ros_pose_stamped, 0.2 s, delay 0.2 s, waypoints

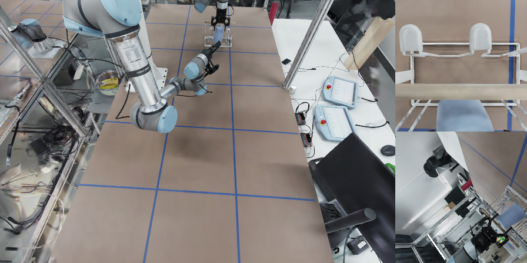R 460 7 291, 41 91 -8, -62 21 -76, 88. L 506 459 142, -1 -1 -100, 100 2 -1, 78. Camera 416 -1134 1018, -3 57 -82, 100 6 0
right_pose: {position: {x: 0.4599, y: 0.0072, z: 0.2906}, orientation: {x: -0.621, y: 0.391, z: 0.097, w: 0.673}}
right_gripper: {position: 0.0876}
left_pose: {position: {x: 0.5059, y: 0.4591, z: 0.1423}, orientation: {x: 0.702, y: 0.712, z: -0.005, w: 0.000}}
left_gripper: {position: 0.0778}

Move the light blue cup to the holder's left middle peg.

right_pose: {position: {x: 0.4599, y: 0.0072, z: 0.2906}, orientation: {x: -0.624, y: 0.391, z: 0.093, w: 0.670}}
left_pose: {position: {x: 0.5060, y: 0.4584, z: 0.1417}, orientation: {x: 0.702, y: 0.712, z: -0.005, w: 0.001}}
left_gripper: {position: 0.0372}
